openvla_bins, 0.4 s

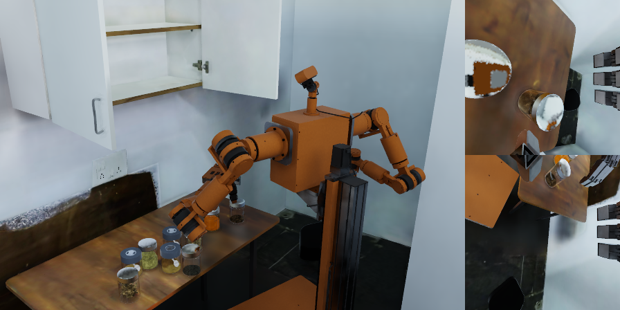R 356 47 2325, -10 98 19, 16 20 -97, 114, tips -129 -30 147, -226 -162 111, -205 -196 107, -176 -221 96. L -11 212 2247, 11 95 29, -39 -22 89, 121, tips -132 38 143, -219 179 105, -193 210 103, -161 233 94. Base. Head 28 33. Camera 1128, 0 -94 -34

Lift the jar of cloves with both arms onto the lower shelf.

128 128 128 128 128 128 255 128 128 128 128 128 128 128 128 128 128 128 128 137 133 129 127 128 125 255 128 128 128 128 128 128 128 128 128 128 128 128 128 128 128 128 128
